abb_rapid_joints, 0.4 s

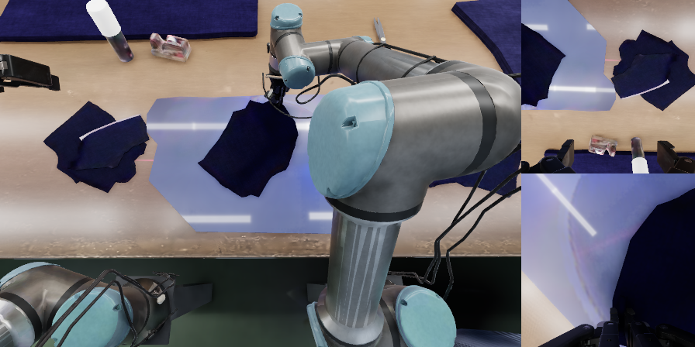R joints 100 -55 87 -122 -90 -38, 642 -70 30, -1 0 -100, -74 67 1, 10. L joints 73 -127 112 -104 -82 -16, 371 373 422, 50 -1 -87, -2 100 -2, 87. Camera 77 -2 756, 38 0 -93, -1 -100 0
T_ROB_R: MoveAbsJ [99.7,-54.7,87.5,-122.4,-90.1,-38.5], vmax, fine, tool0;
T_ROB_R: g_MoveTo 9.8;
T_ROB_L: MoveAbsJ [72.9,-127.1,112.1,-103.9,-82.1,-16.5], vmax, fine, tool0;
T_ROB_L: g_MoveTo 87.5;

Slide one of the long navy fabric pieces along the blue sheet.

T_ROB_R: MoveAbsJ [91.0,-59.8,95.4,-125.5,-90.1,-20.8], vmax, fine, tool0;
T_ROB_R: g_MoveTo 0.0;
